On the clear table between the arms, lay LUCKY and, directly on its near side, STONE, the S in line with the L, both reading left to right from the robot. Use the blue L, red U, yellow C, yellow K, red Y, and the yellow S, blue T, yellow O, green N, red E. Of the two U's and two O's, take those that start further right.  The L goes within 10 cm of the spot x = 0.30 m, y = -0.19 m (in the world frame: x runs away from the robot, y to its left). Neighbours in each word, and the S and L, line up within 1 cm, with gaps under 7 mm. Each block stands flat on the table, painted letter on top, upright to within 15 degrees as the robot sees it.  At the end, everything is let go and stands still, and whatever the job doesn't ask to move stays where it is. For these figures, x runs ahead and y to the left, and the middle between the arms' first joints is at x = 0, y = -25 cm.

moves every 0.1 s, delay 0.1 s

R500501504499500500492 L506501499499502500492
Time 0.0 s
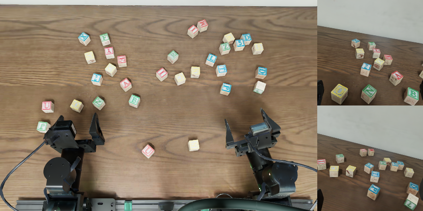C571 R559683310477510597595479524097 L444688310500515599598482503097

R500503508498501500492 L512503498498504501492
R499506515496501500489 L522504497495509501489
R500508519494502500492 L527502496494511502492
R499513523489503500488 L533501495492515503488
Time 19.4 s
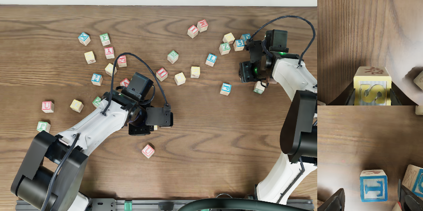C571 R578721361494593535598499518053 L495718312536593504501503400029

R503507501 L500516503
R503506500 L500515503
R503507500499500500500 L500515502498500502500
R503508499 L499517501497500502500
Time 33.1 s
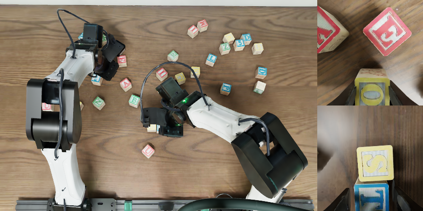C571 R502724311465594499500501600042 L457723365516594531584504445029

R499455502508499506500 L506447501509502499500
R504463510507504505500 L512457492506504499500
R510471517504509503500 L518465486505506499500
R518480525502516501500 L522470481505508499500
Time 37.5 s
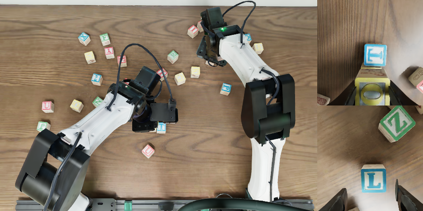C571 R548718376512594533592502460048 L497713312531595501503500400029

R503498502 L503497499
R502500500 L501498499
R502501500
hold
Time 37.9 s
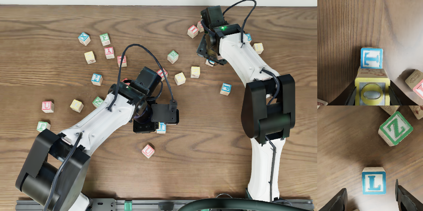C571 R548717376513593534592502460048 L498713311533595499502499400029

L500498501
L500498501
L500498501
L500498501
L500498501
L500498501
L500498501
L500498501
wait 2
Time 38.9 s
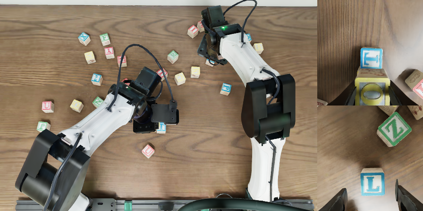C571 R549717376513593534591502459048 L498713311533594500502499400029

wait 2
R500503500 L506500501501499499500
R501506501500501500500 L513500501502499498500
R501512501499501500500 L522501500502499497500
R502516501 L528503499502498496500
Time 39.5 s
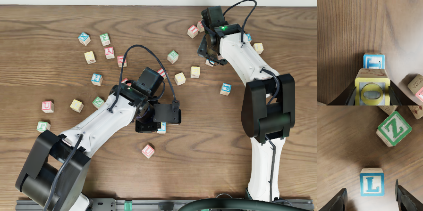C571 R549718376514593533591501459048 L501713312535594502500503400029

R501517502499501500500 L529505500501497496500
R500516501 L528507499500496496500
R500515501499501500500 L520513498497495498500
R499513501 L514518498496495500500
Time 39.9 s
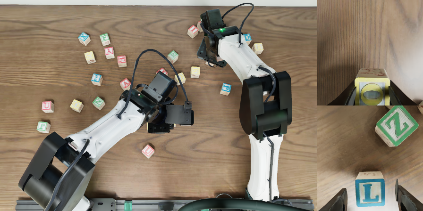C571 R549723377514594531591500459048 L512710313542590509499510400029

R499510500499500500500 L505527498493495503500
R499507501 L501532498492496505500
R499503502 L498529498493496505500
R499501502 L497527498494497505500
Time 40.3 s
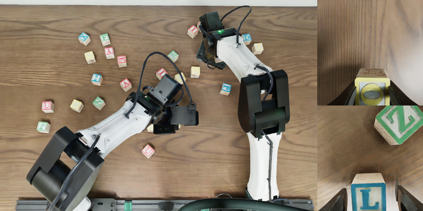C571 R550726376515595529591498459048 L515716313542591506501507400029

R499500503 L496524499494497504500
R499500503 L494527498494498505500
R499500503 L493525498494498505500
R499500503 L492523498494498505500
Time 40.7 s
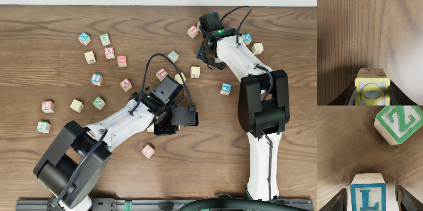C571 R550726376515595529591498459048 L515719313540591505501505400029

R499500502 L491522498494498505500
L491520498495498505500
L491519499495498505500
L490519499495498505500
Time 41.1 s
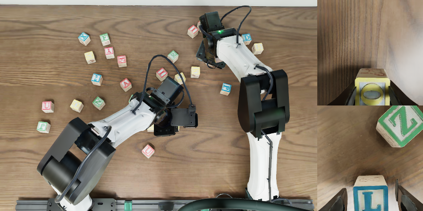C571 R549726377514594530591499459048 L514721312539592503501503400029

L490519500495498505500
L490517500496498504500
L491514500496498504500
L492514499496498504500
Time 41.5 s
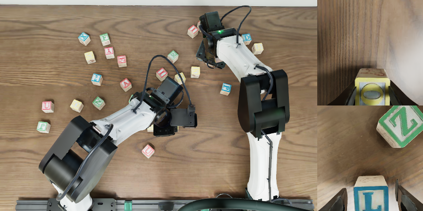C571 R549726377514594530591499459048 L514723312538592502502502400029

L492514499496498504500
L492514499496498503500
L493511500497499503500
L496506500
L498503499
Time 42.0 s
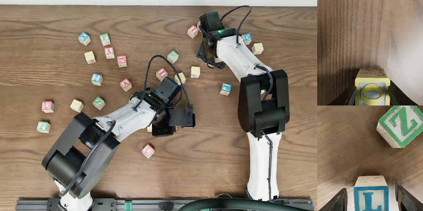C571 R549726377514594530591499459048 L512725312536593500503499400029

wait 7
L500502501
L500504501
L500504501500500501508
L500504501
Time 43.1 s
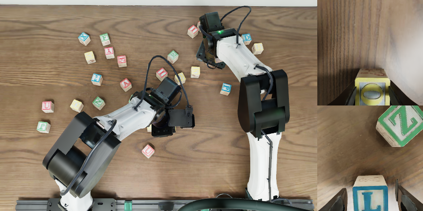C571 R549726377514594530591499459048 L511726312535594499503498400029

L501502501500500500514
L501502501500500500511
R500500500500500500480 L502496502502500499505
R500500500500500500480 L504487504503499497500
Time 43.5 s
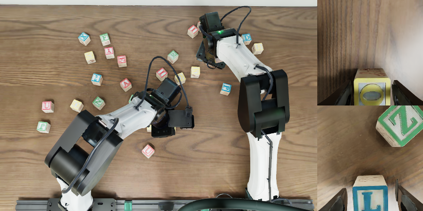C571 R549726377514594530591499459043 L511728311534594498503497400041

R500500500500500500485 L505477504505500496500
R500500500500500500493 L506467505507500494500
R500495501501500500494 L506456505509500492500
R499490502502500500494 L505450504510500492500
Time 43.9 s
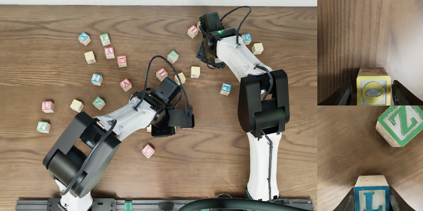C571 R549726377514594530591499459030 L512725312535594500503499400041

R499479503504501501504 L497458510507498494500
R499469504505501501500 L489468517504497496500
R499458504507501502500 L483477528503492497500
R499447504509500502500 L482478536504489496500
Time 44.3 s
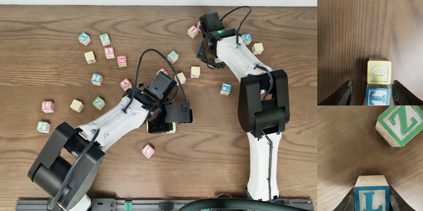C571 R549726376514594530591499459030 L507716316537593506508503400041

R495441500509500502500 L481481537503485497505
R491443493507500501500 L479485536502481497505
R484456482504499501500 L478489536500477498505
R477467474503498501500 L477492537499475499500
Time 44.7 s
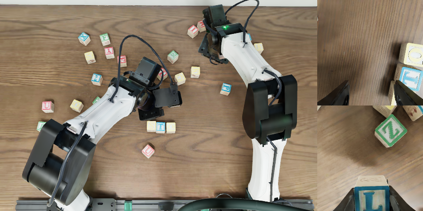C571 R549714376513593534591503458030 L500713326537592513522505403046

R470475467502496500500 L477493539500473499500
R468478466502495500500 L476493539500473499500
R470479467503495500500 L476493539500472498500
R472479469504495500500 L476492541500472498500
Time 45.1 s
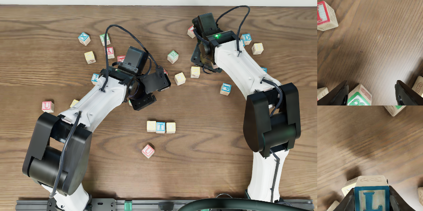C571 R540712363511594532593501464030 L490713338531593521548504413047

R472478471504495500500 L475492541500472498500
R471478471504494500500 L475492541500472498500
R472479471505494500500 L474493540500472498500
R472481470504495500500 L474493539500471498500
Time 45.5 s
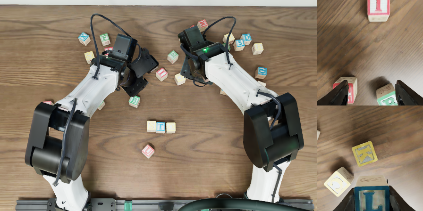C571 R531711352508595531596501471030 L482713350525593529570503429047

R473481470504495500500 L473493538500471498500
R473482470504495500500 L472493537499471498500
R474483469504495499500 L472493538499471499500
R474483469504495499500 L472494538500471499500
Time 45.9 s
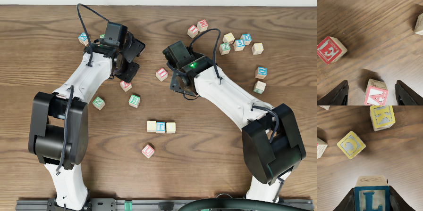C571 R521711341506595531598501478030 L473713361517593532587501450047

R474483468504495500500 L472494539501471498500
R475484468503495500500 L471494538501471498500
R476484467503496499500 L470494538501471498500
R476485467503496499500 L470494537501471498500
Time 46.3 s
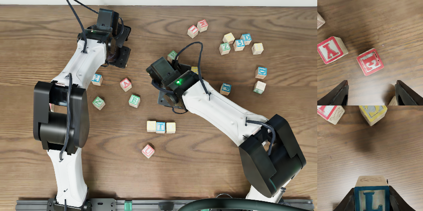C571 R512710330504595531599500486030 L464713372509593534597500475047

R476485467503496500500 L474497533501471498500
R476485468503496500500 L477501530501471498500
R477485469503496500500 L484505521501474499500
R480485472503496500500 L489506514501478499500
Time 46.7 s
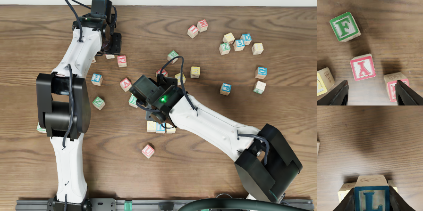C571 R504710320503595530600499492030 L457715381502594535600499497047

R485485479503498500500 L493503508501483499500
R488487484503498500500 L495500507502487500500
R489489488504498501500 L497498506503490500500
R490490490504498501500 L498498505502492500500
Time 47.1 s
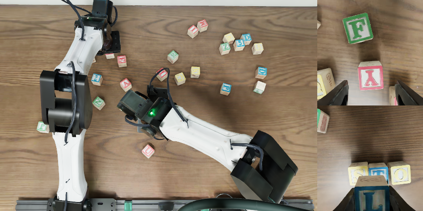C571 R499710312503596529600498497030 L455718382496594534599499513047

R492491492504498501500 L499498505502494500500
R495494494504499500500 L500498505502495500500
R496496496503499500500 L500497505502496500500
R496498498503498500500 L501497505502497500500
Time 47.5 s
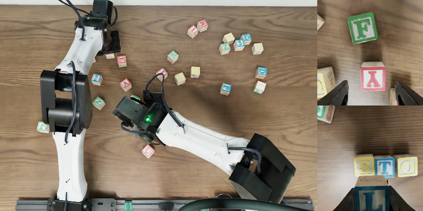C571 R497711309502596528600498498030 L454718382496594534599499516047

R496499499503498500500 L501496505502497500500
R498501498503498500500 L501496505
R498502498503498500500 L501496504
R499500498502498499500 L500498502
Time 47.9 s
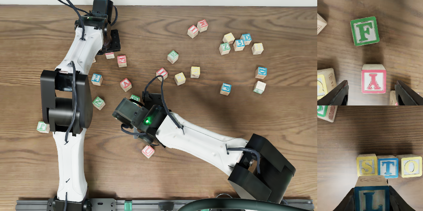C571 R496712309501596529600499499030 L454718383495594535598499518047

R498497499502498499500
R498496499502498499500
R498496499502498499500
R498496499502498499500
R498496499502498499500
R498496500
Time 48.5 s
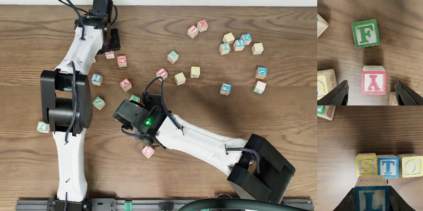C571 R496713308501596529600499499030 L454717383494593535598499519047

R499496501
R499496501
R500496501
R499497501
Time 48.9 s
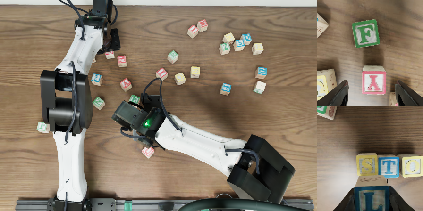C571 R496713308502595531600498501030 L454717383494594535598499519047

R499497501
R498497501
R498497501
R498497501
R498497501
R498497501
R498497501
R498498501
hold
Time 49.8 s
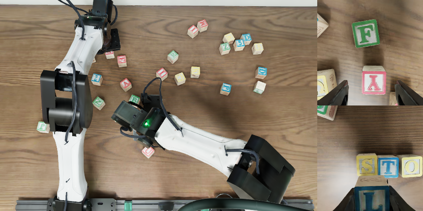C571 R496712308502595531600498501030 L454717383494594535598499519047

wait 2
R500500506501500502500
R499500512502500502500
R499501523504500504500
R499502531506500505500
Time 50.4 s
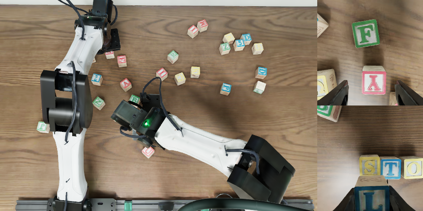C571 R495712309500595532600499502030 L454717383494594535598499519047

R502503535506501504500
R505506533505501503500
R505511526503500501500
R505517520
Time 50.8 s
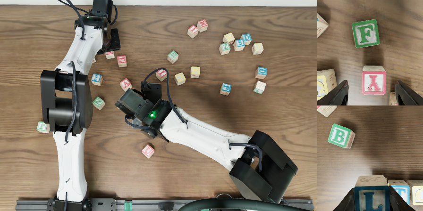C571 R493709320491591540600509502030 L454717383494594535598499519047

R506527511498500496500
R505532507497500495500
R505527505497501496500
R506525503497501496500
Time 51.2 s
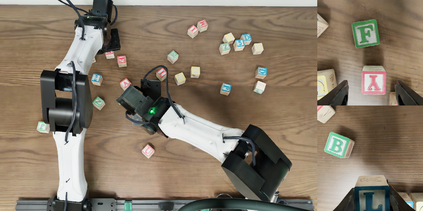C571 R493714322493592539600506503030 L454717383494594535598499519047

R506524502497501496500
R505524502497501496500
R505524500497501496500
R504521499497501497500
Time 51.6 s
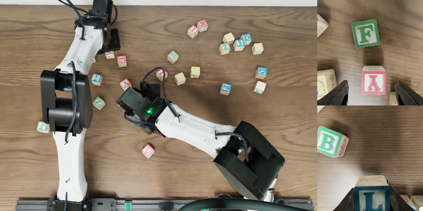C571 R493719322496593537600503503030 L454717383494594535598499519047

R504519499497501497500
R504518499498502497500
R504518499497502497500
R504518498497502498500
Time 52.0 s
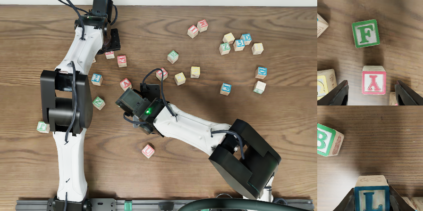C571 R494721321498593536600501503030 L454717383494593535598499519047

R503515498498502498500
R503513499498502498500
R503513499
R503513499
R503512499
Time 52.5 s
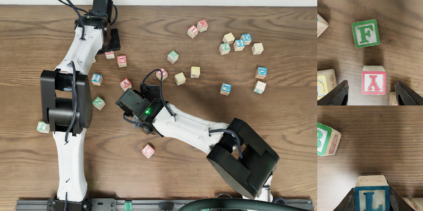C571 R494722321499594535600500503030 L454717383494593535598499519047

R503512499
R502510499
R501505500
R501502501
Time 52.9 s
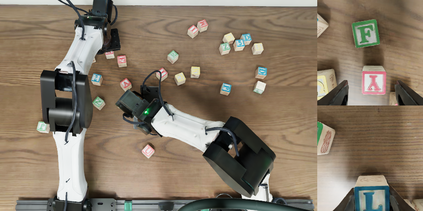C571 R495725321501594534600499502030 L454717383494593535598499519047

hold
hold
hold
hold
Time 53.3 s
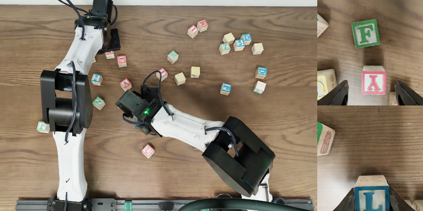C571 R495725321500594534600499501030 L454717383494593535598499519047

R501503500
R501505500
R502505499499500499508
R503505498
R503503499499500499514
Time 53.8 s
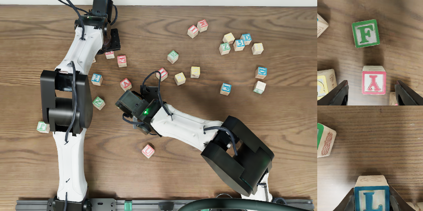C571 R494726321500594534600499501030 L454717383494593535598499519047

R502502499499500499512
R502497499500500500506
R501491500501500501500
R500481501502500503500
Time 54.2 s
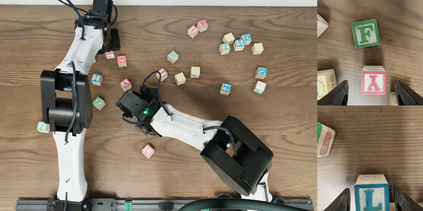C571 R494726321500594534600499501042 L454717383494593535598499519047

R500470501504500505500
R500459501505500506500
R500451501506500508500
R501460490504496505500
R501472479502492503500
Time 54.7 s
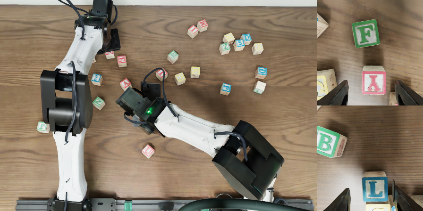C571 R493716322494592539600506501042 L454717383494593535598499519047

R502484466501484500500
R501491456500478498500
R499493454500474498505
R496492455500472500505
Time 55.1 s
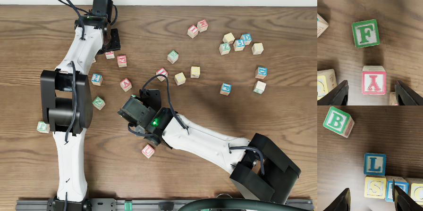C571 R494713313491592539599504514043 L454717383494593535598499519047

R496493456500472500505
R497495459499474500500
R498496466499478500500
R499499471499480500500
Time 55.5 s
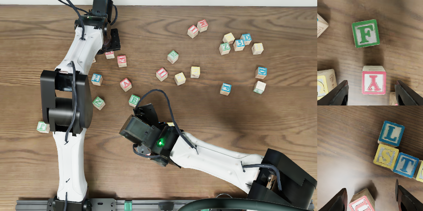C571 R493713301483592536592502540048 L454717383494593535598499519047

R499501475499481500500
R499503477499482500500
R499502481499484501500
R499502484499483501500
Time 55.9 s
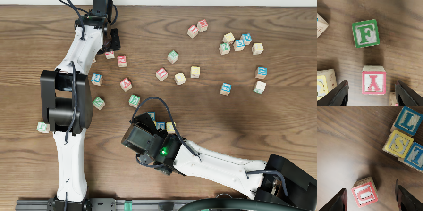C571 R492714296479592533586501551048 L454717383494593535598499519047

R500502486499482501500
R500503486499480501500
R501501488499484501500
R501501490499484501500
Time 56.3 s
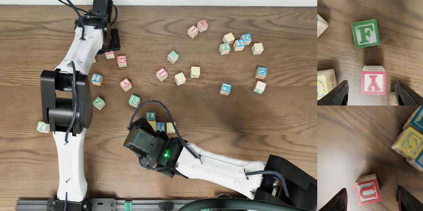C571 R492717294475592530577500564048 L454717383494593535598499519047

R501500491499484501500
R501499491499487501500
R502498493498491501500
R502497495498494502500
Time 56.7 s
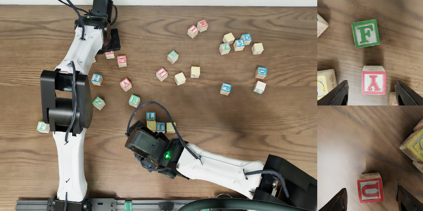C571 R491718293473592528570498572048 L454717383494593535598499519047

R503496495498496502500
R503496495499497502500
R503496495499497502500
R502496496499498502500
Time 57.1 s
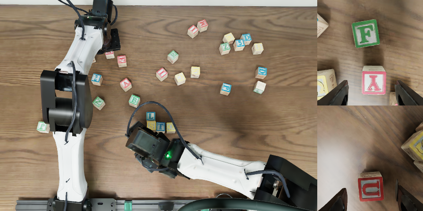C571 R492718292472592527568499574048 L454717383494593535598499519047

R501498498
hold
hold
hold
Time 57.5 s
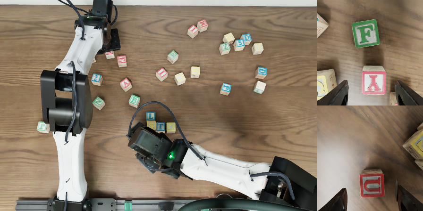C571 R492717292471592526567500575048 L454717383494593535598499519047

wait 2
R500503501
R499506501500499499500
R500512501499499497500
R500517500499499496500
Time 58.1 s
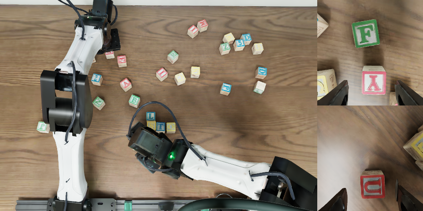C571 R492717292470592526566501575048 L454717383494593535598499519047

R501517500498499496500
R502519499498499495500
R503519499498499495500
R503520499497500495500
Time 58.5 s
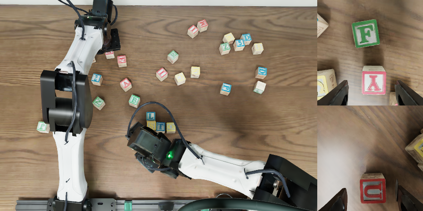C571 R491719292470592526566500575048 L454717383494593535598499519047

R503517498497500495500
R503517498498500495500
R502517499498500496500
R502516499498500496500
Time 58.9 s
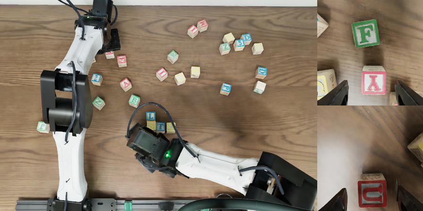C571 R491722292472593525566500575048 L454717383494593535598499519047

R502515498498500496500
R502514498498500496500
R502513499498500496500
R502512499499500497500
